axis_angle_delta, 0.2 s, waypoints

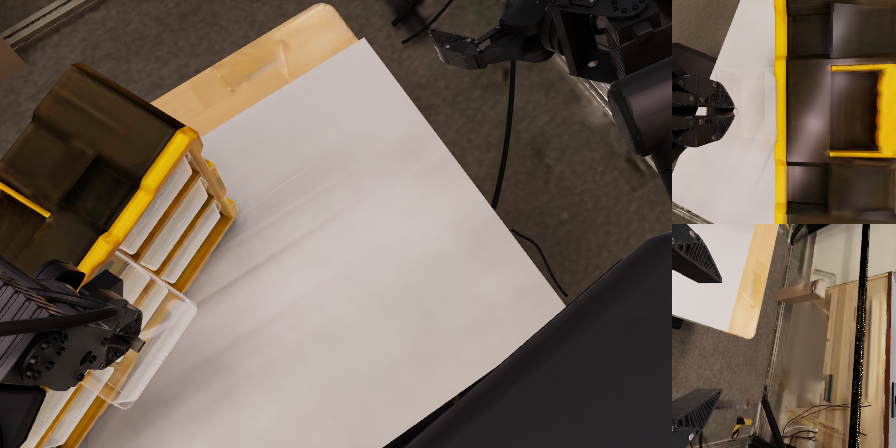R 475 -324 196, 77 24 -59, 28 -96 -2, 108. L 314 185 338, 3 -3 -100, 41 -91 4, 11. Camera 159 58 969, 20 -13 -97, -55 -83 0

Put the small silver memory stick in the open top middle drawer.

left position: 1.0 0.4 -2.6; rotation: 0.17 0.70 -0.69 0.2; gripper: 0.0
